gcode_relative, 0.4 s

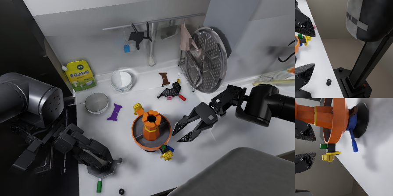R 334 -90 164, -24 85 -48, -96 -26 1, 26. L 295 179 218, -55 -60 -58, 11 64 -76, 62. Camera 143 81 766, 54 -15 -83, -26 -97 0

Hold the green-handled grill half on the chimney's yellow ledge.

T1 G91 G1 X0.0 Y0.0 Z0.0 A0.0 B0.0 C0.0 S26.4
T2 G91 G1 X-12.4 Y18.8 Z-44.4 A5.0 B-7.4 C-3.2 S61.8
